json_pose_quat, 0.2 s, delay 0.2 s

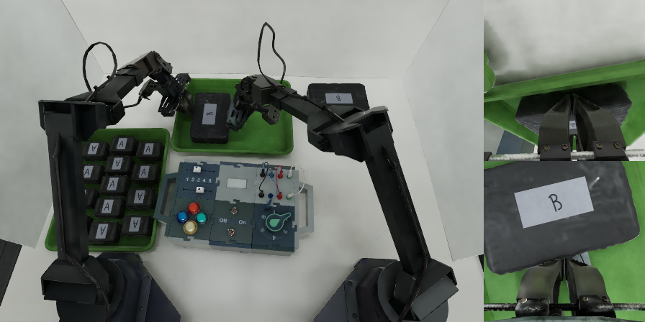R 501 53 28, 14 33 -93, 96 -28 4, 0. L 521 186 34, -10 -34 -94, 96 -27 -1, 0. Camera -3 0 746, 44 3 -90, 1 -100 -2
{"right": {"position": [0.501, 0.053, 0.028], "rotation": [0.093, -0.786, -0.591, -0.157], "gripper": 0.000}, "left": {"position": [0.521, 0.186, 0.034], "rotation": [0.107, 0.783, 0.596, -0.145], "gripper": 0.000}}

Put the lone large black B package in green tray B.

{"right": {"position": [0.500, 0.050, 0.028], "rotation": [0.097, -0.769, -0.613, -0.154], "gripper": 0.040}, "left": {"position": [0.520, 0.187, 0.033], "rotation": [0.106, 0.783, 0.595, -0.146]}}
